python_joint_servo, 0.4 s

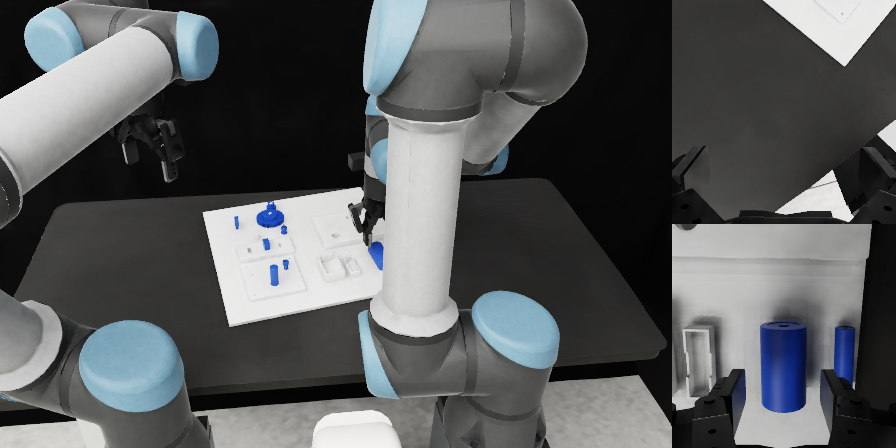R joints -185 -83 130 -137 -90 -16, 428 -153 73, 1 0 -100, 19 -98 0, 43. L joints -205 -117 116 -90 -90 19, 329 248 318, 0 0 -100, -69 -73 0, 85. Camera -576 66 824, 81 -10 -58, -13 -99 0
right.servo_j([-3.230, -1.453, 2.273, -2.394, -1.572, -0.274])
right.gripper.move(0.043)
left.servo_j([-3.572, -2.040, 2.029, -1.564, -1.565, 0.326])
left.gripper.move(0.085)

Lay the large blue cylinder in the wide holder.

right.servo_j([-3.234, -1.434, 2.281, -2.417, -1.571, -0.278])
